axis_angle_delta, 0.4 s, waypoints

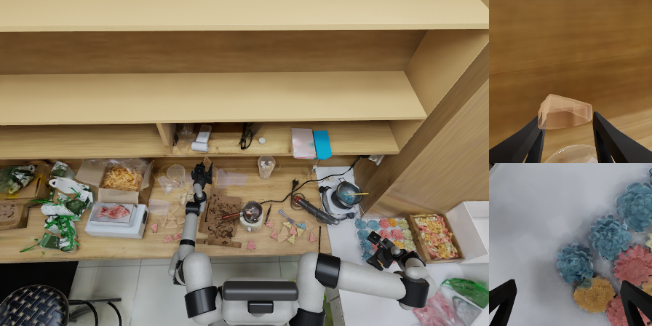R 237 -549 83, 23 24 -94, 71 -71 -1, 89. L 649 215 184, 97 -25 1, -25 -97 -5, 41. Camera -114 45 1346, 55 -1 -83, 0 -100 1

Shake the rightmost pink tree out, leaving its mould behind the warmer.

right position: 0.0 0.0 0.0
left position: -2.6 -19.7 -4.4; rotation: 0.35 0.48 -0.80 43.9; gripper: 3.7
